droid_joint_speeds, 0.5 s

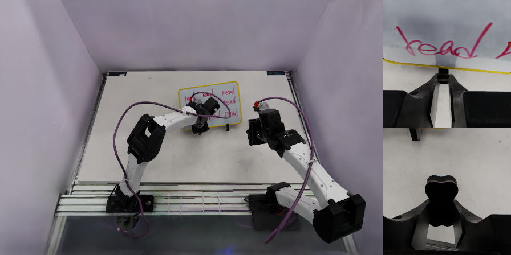R joints 19 56 46 -39 5 9, 250 -228 150, 65 13 -75, 15 -99 -4, 30. L joints -45 123 95 -47 -19 -54, 341 2 38, 41 5 -91, 19 -98 3, 13. Camera -185 23 952, 51 1 -86, 0 -100 -2

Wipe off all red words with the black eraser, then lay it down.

[-0.30, -0.16, -0.01, -0.08, -0.29, -0.29, 0.73, -0.02, 0.10, 0.15, -0.06, 0.00, 0.00, 0.99]
